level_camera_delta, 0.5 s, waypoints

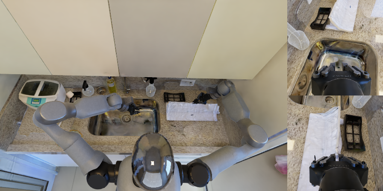R 418 1091 659, -46 88 15, -1 -17 98, 9. L -7 1063 564, 51 82 24, 24 14 -96, 20. Camera 1183, 2 83 55, 100 -2 0

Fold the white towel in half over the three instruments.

R505540522487501497491 L500500500500500500501
